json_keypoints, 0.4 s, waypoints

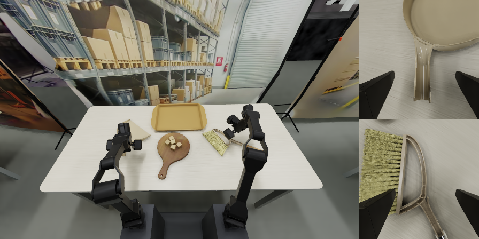R 473 -327 79, 31 20 -93, 57 -82 1, 86. L 365 357 92, 41 40 -82, 22 -91 -34, 86. Camera -99 7 836, 68 1 -74, 0 -100 -2
{"right": {"points": [435.8, -351.2, 190.7, 442.8, -283.1, 78.8, 502.8, -370.5, 79.5]}, "left": {"points": [316.2, 308.2, 190.8, 376.3, 308.0, 74.3, 353.2, 405.0, 110.3]}}

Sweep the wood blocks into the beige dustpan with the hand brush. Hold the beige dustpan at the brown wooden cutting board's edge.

{"right": {"points": [439.0, -355.2, 183.6, 444.1, -287.0, 71.7, 506.0, -373.0, 72.3]}, "left": {"points": [316.1, 308.2, 190.7, 376.2, 308.0, 74.1, 353.1, 404.9, 110.2]}}
